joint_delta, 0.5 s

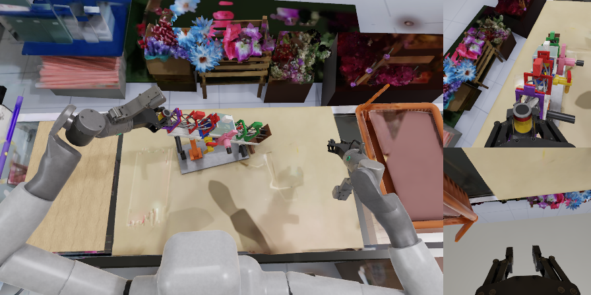R joints 46 105 -29 -116 -44 -49 39, 429 -427 246, 70 -8 -71, 12 99 1, 28. L joints -148 50 120 -94 -88 48 -37, 484 119 372, 51 -55 -66, -84 -48 -24, 26. Camera 41 -40 1125, 40 -1 -92, -3 -100 -1

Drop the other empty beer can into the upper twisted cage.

R500500500500500500500501 L519516482489515505504474
